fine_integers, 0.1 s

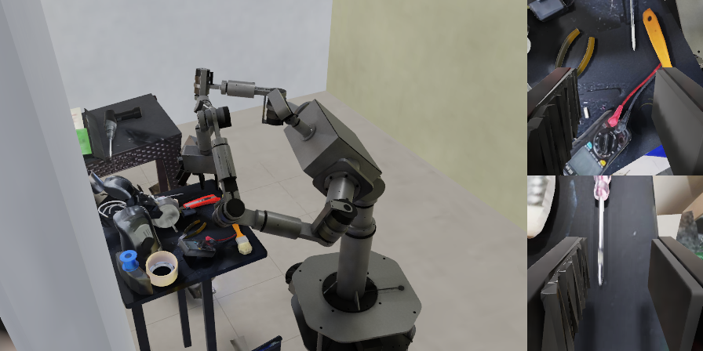R 724 -166 66, 54 11 -83, 21 -98 0, 32. L 631 121 227, -6 -24 -97, -96 28 -1, 38. Base. Camera 741 1562 1246, -16 -81 -56, -98 20 0
72381,-16587,6619,-29365,-3151,-8830,3157,63091,12089,22734,17574,-23540,2356,3812,0,0,0

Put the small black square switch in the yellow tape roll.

70995,-19026,9212,-29397,-3193,-8792,4241,63097,12079,22762,17584,-23531,2373,3810,0,0,-3
